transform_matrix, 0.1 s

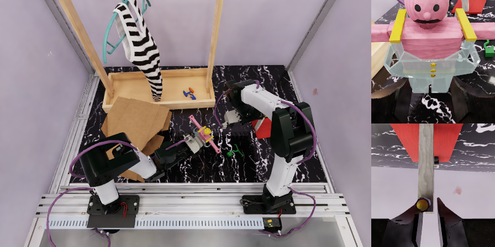R 347 -319 119, 7 -56 -83, 99 15 -2, 21. L 253 -39 97, 62 -78 -9, -76 -57 -30, 54. Camera -118 7 853, 51 2 -86, 0 -100 -2
right matrix: -0.137 0.988 0.069 0.347 0.815 0.152 -0.559 -0.319 -0.563 -0.021 -0.826 0.119; gripper: 0.021
left matrix: -0.181 -0.763 0.620 0.253 -0.254 -0.573 -0.779 -0.039 0.950 -0.299 -0.090 0.097; gripper: 0.054

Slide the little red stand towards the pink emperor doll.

right matrix: -0.141 0.987 0.072 0.347 0.811 0.157 -0.563 -0.316 -0.567 -0.020 -0.823 0.119; gripper: 0.009
left matrix: -0.181 -0.763 0.620 0.253 -0.254 -0.573 -0.779 -0.039 0.950 -0.298 -0.090 0.097; gripper: 0.014
